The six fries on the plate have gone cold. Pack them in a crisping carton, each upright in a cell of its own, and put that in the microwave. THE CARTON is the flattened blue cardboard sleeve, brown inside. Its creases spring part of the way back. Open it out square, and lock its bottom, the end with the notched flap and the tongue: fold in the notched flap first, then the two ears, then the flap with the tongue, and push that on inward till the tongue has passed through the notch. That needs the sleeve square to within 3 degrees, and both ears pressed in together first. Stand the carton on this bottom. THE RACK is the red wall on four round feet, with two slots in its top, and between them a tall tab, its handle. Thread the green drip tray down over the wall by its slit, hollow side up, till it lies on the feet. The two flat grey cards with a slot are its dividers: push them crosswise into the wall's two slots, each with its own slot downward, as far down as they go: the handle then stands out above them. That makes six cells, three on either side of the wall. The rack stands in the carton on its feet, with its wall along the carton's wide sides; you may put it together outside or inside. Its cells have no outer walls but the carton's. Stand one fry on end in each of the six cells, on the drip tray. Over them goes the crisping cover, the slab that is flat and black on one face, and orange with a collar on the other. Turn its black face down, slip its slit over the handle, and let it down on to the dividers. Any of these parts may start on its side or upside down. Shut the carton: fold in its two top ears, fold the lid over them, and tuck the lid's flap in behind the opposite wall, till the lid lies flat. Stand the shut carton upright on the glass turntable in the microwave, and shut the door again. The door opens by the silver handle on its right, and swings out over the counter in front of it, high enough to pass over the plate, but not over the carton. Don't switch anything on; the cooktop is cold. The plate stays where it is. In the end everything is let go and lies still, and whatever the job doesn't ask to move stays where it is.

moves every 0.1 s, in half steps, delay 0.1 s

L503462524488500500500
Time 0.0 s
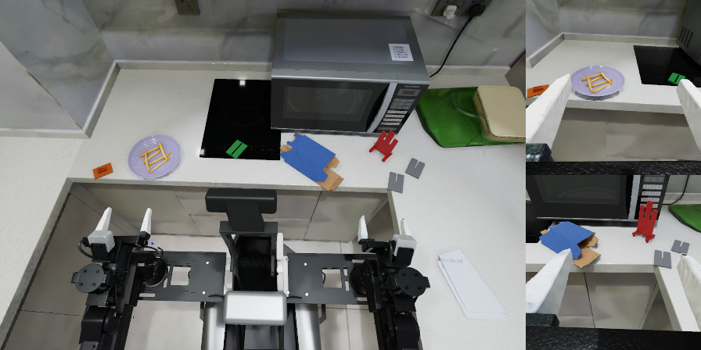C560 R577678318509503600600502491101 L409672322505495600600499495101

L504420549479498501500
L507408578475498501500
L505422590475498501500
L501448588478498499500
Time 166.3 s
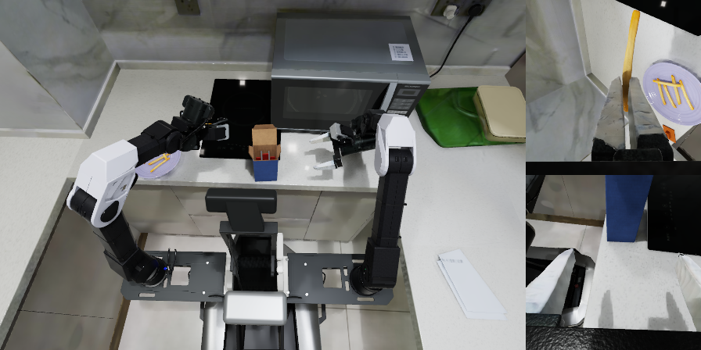C560 R537693379406534498498500600096 L445667389486565575492575434008

L556480492499528526500
L556480492499528526500
L554482489498528527500
L554482489498528527500
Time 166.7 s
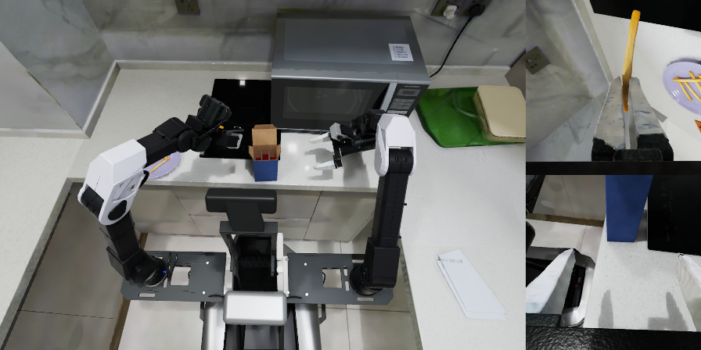C560 R537693379406534498498500600096 L454664387489564576468570437008

L554484489499528526500
L555484486500526528500
L554486484500526528500
L554488484499528526500
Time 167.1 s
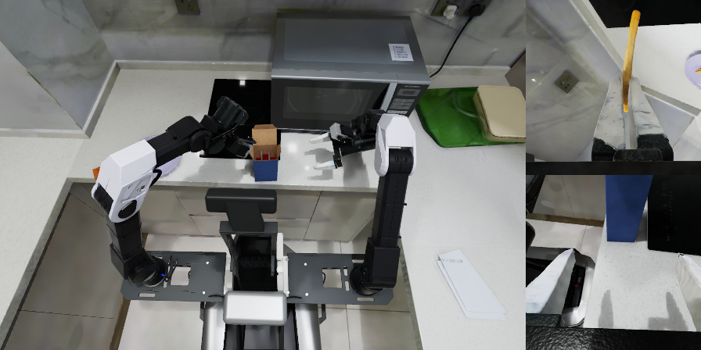C560 R537693379406534498498500600096 L466660384491562578439559446008

L551490484500528528500
L549490485500528528500
L551492484500528528500
L548492483502526527500
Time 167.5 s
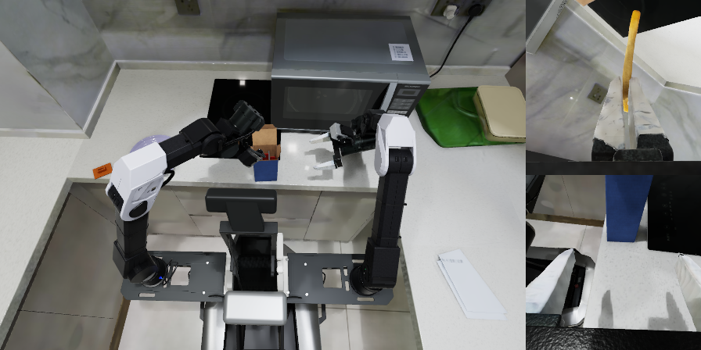C560 R537693379406534498498500600096 L475658381495561579419543461008

L547494481502526527500
L547496481502526527500
L529498490502516515500
L525502492501514513500
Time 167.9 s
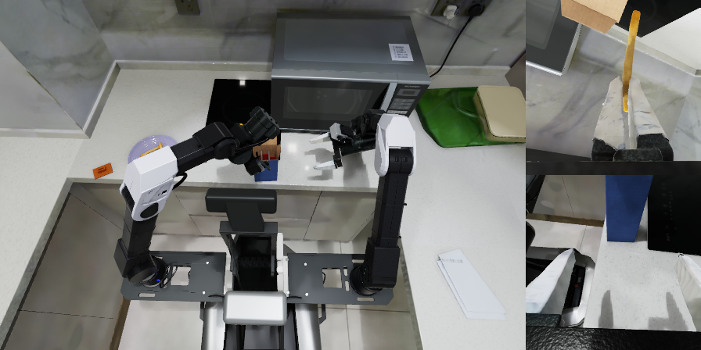C560 R537693379406534498498500600096 L484657377498560580407528477008

L525502492502516520500
L528502493503516517500
L518504494501508509500
L512502497501506506500
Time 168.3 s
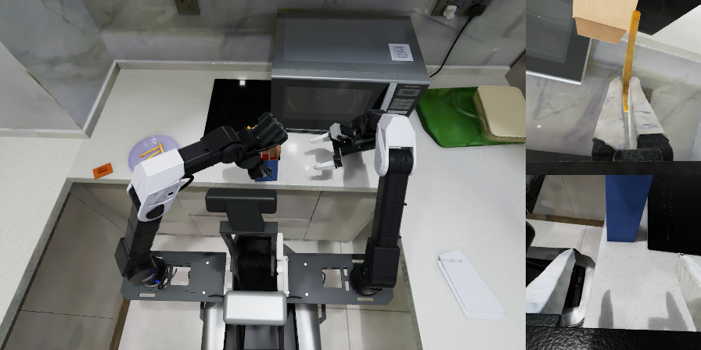C560 R537693379406534498498500600096 L488658376499559581402517487008

L513504499501508509500
L515506498502508511500
L516506500502508511500
L516506500501510509500
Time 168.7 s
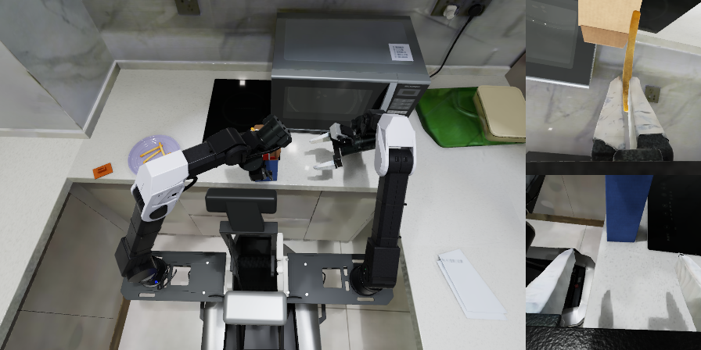C560 R537693379406534498498500600096 L490659375500558581401512491008

L513506499502508508500
L509502499502504503500
L504502500
hold
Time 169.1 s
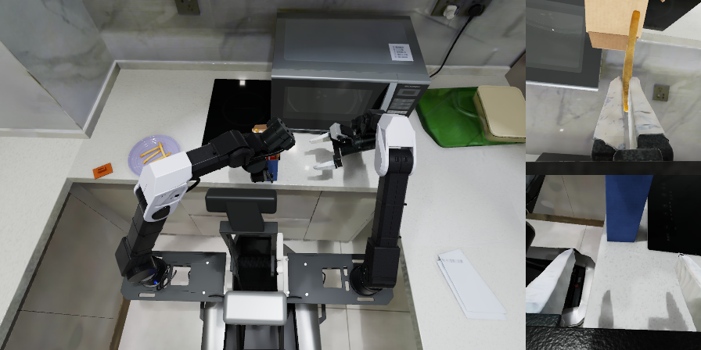C560 R537693379406534498498500600096 L493659375501558582400507497008

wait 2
L499522510503502501500
L497542518506502499500
L491552520500500500500
L488550519
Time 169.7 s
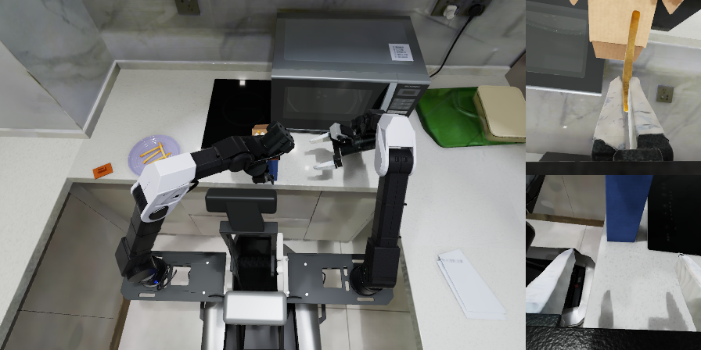C560 R537693379406534498498500600096 L494664376503556583400507499008

L492542519490498499500
L494544513483500499500
L496540516483498499500
L493542516482496501500
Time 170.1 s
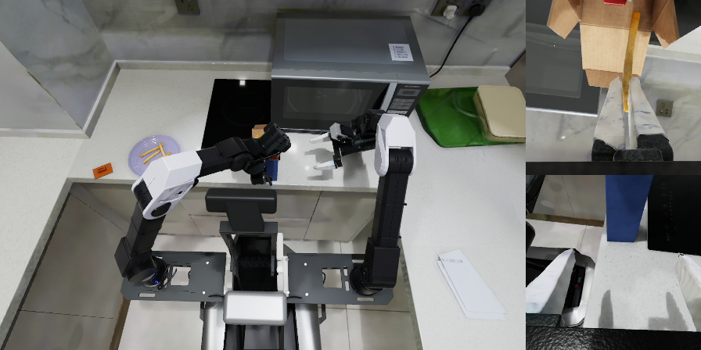C560 R537693379406534498498500600096 L493674379504562578400508499008

L497544514483498503500
L498546513485498502500
L499542510488498503500
L498536508488498503500
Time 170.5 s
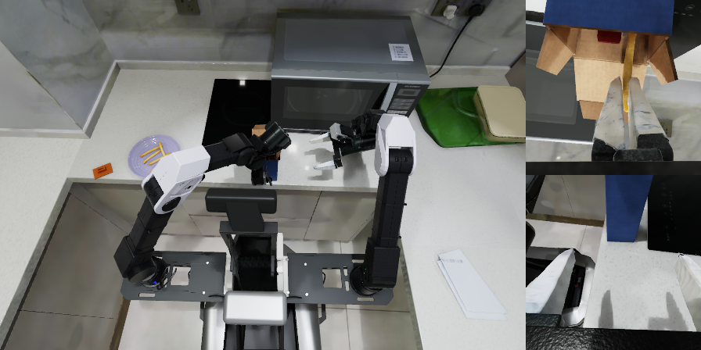C560 R537693379406534498498500600096 L493682381503571571400506498008

L499528505489498502500
L499514505
L499512505
L499514505496498500500
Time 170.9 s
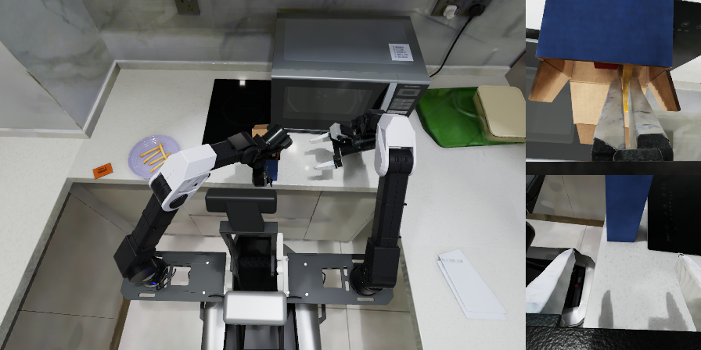C560 R537693379406534498498500600096 L493687382501574567400504498008

L498516504494498501500
L499516505
L498514504496498500500
L498516504
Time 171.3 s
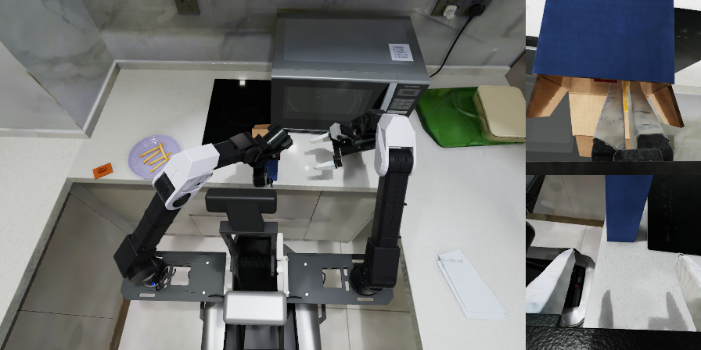C560 R537693379406534498498500600096 L494690382500576565400503498008

L498510504
L498504504
L498500504
hold
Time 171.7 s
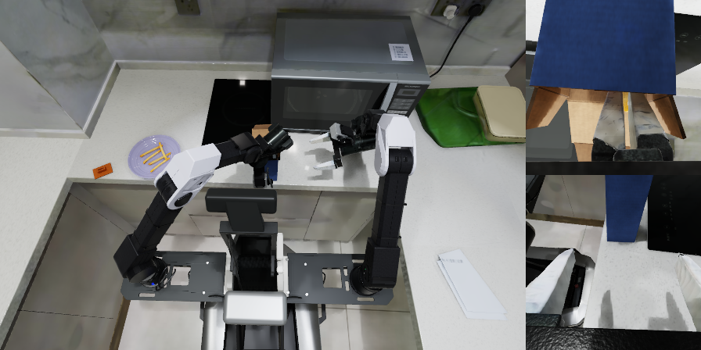C560 R537693379406534498498500600096 L494692382500577564400502497008

hold
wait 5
L500500500498500501506
L500500500498500501506
hold
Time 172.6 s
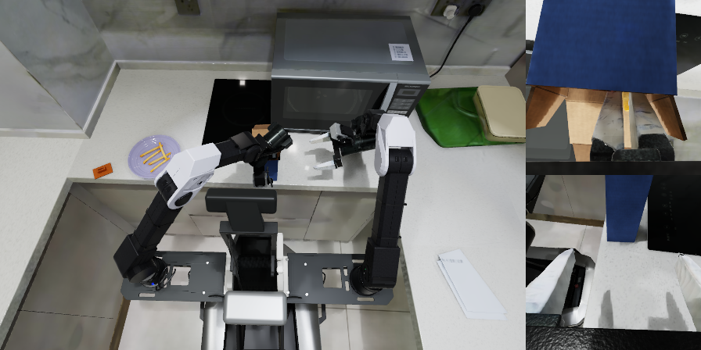C560 R537693379406534498498500600096 L494692383500577563400502497011

hold
hold
hold
L501470497
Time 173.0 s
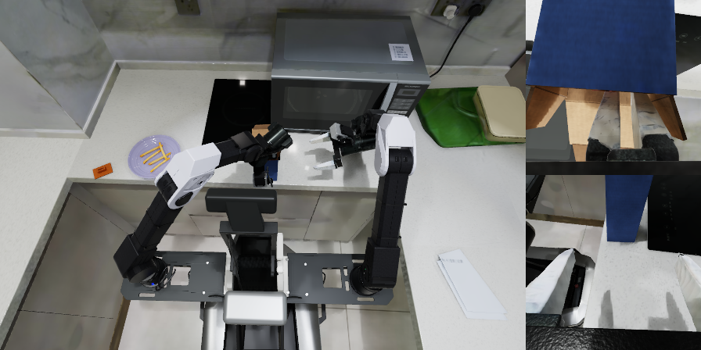C560 R537693379406534498498500600096 L493692383500578563400502497013

L500442496
L495418484500496493500
L489406474500492488500
L470436481496486481500
